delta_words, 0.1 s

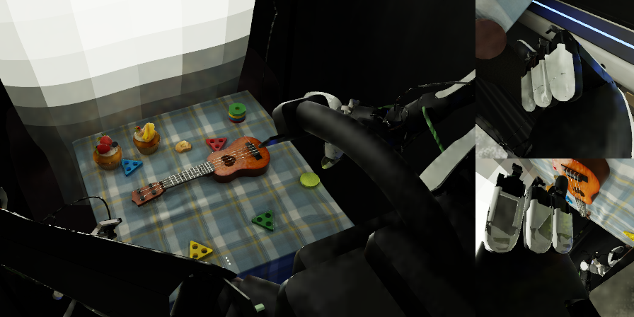R 154 785 780, -38 91 -16, 78 22 -59, 93, tips 37 135 71, 40 13 87, 26 79 3, 39 82 -12, 57 74 -22. L -204 829 416, -1 100 0, 93 1 -37, 52, tips 22 -111 82, 23 -38 89, 19 -76 14, 35 -75 4, 52 -75 -7. Camera 857, 0 73 69, 100 0 0

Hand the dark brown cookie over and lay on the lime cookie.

R right 0 tipaway 0 L right 2 down 5 away 1 tipaway 0 open 6t500500500i500500500
